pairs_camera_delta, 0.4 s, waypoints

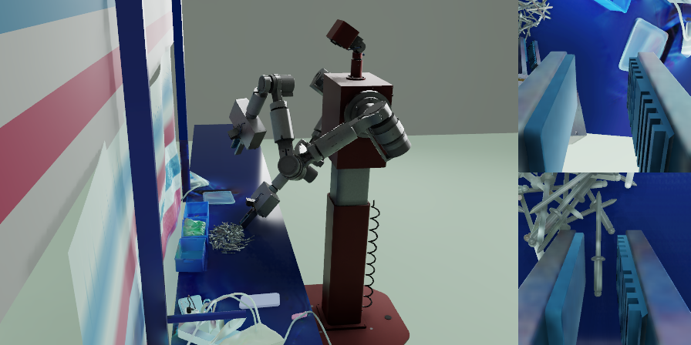R -57 191 1949, -64 75 15, -17 -33 93, 12. L -76 -83 1748, -31 60 74, -44 -78 45, 20. Camera 866, 0 -94 -34

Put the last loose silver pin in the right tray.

R: position x=+1 y=+3 z=+1 rotation rx=-0.3 ry=+0.2 rz=-0.2 grip=-1 | L: grip=+1
